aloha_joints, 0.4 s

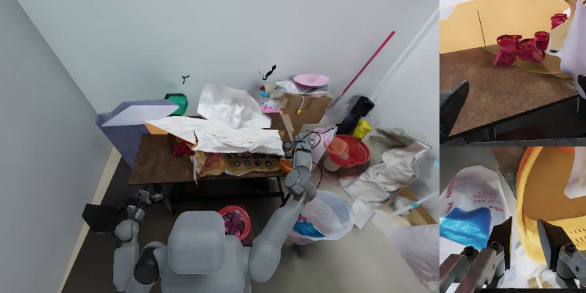R joints 53 53 -134 36 53 -5 -69, 614 -593 146, 9 -22 -97, 91 -37 17, 28. L joints 97 -64 -72 -135 -38 32 25, 423 341 212, 95 -22 -24, -23 -97 -2, 100. Camera -77 -66 1216, 63 1 -78, 1 -100 -1
[1.695, -1.124, -1.255, -2.353, -0.667, 0.564, 0.438, 1.00, 0.925, 0.931, -2.341, 0.620, 0.923, -0.088, -1.211, 0.28]

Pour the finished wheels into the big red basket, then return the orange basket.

done
